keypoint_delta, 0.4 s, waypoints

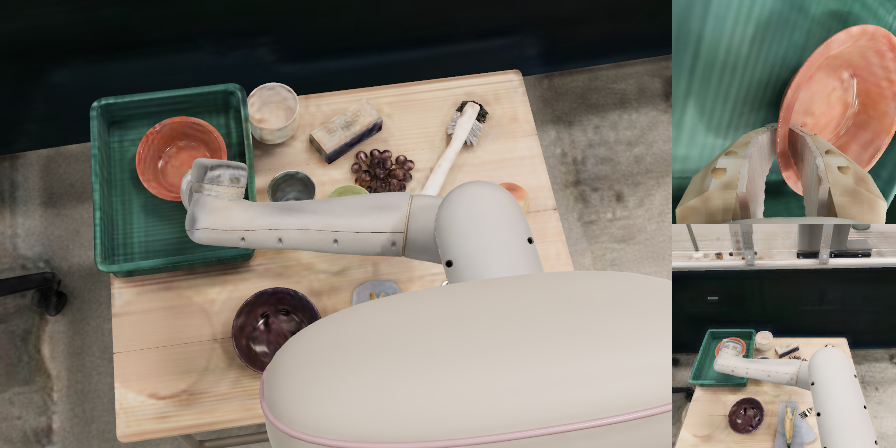R -241 1329 627, -27 84 47, -42 -54 73, 11. Camera 1362, 0 92 39, 100 0 0

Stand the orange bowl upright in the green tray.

R499500500495494509505507493
